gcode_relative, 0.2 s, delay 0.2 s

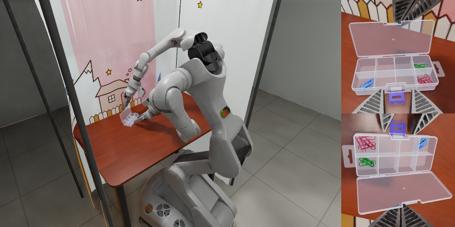R 597 -27 84, 22 44 -87, -38 86 34, 0. L 486 -51 23, 74 19 -64, 24 -97 0, 37. Base. Camera -452 791 923, 50 -66 -56, -80 -60 0

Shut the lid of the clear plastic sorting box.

T1 G91 G1 X-16.4 Y-5.6 Z0.5 A1.6 B2.4 C0.8 S0.0
T2 G91 G1 X0.1 Y-0.2 Z-0.4 A0.0 B0.0 C0.0 S38.3
